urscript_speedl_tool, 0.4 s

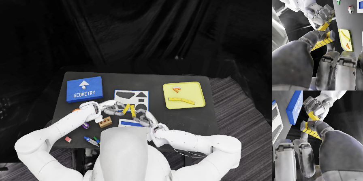R -15 981 293, -95 25 18, -28 -46 -84, 9, tips -40 -88 193, -39 -102 193, -22 -77 99, -3 -78 93, 16 -85 82. L -76 976 312, 86 29 -42, 26 45 85, 9, tips -43 83 193, -45 99 192, -28 75 100, -8 77 94, 9 86 86. Camera 1154, 0 90 43, 100 0 0

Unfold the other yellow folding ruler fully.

speedl(in_tool([-0.011, -0.001, -0.051, 0.01, 0.61, 0.00]), a=5) # right
rq_move(255) # right
set_thumb([0.000, 0.000, 0.000]) # right
set_index([0.000, 0.000, 0.000]) # right
set_middle([0.000, 0.000, 0.000]) # right
set_ring([0.000, 0.000, 0.000]) # right
set_little([0.000, 0.000, 0.000]) # right
speedl(in_tool([-0.013, -0.001, -0.049, 0.00, 0.63, 0.00]), a=5) # left
rq_move(255) # left
set_thumb([0.000, 0.000, 0.000]) # left
set_index([0.000, 0.000, 0.000]) # left
set_middle([0.000, 0.000, 0.000]) # left
set_ring([0.000, 0.000, 0.000]) # left
set_little([0.000, 0.000, 0.000]) # left
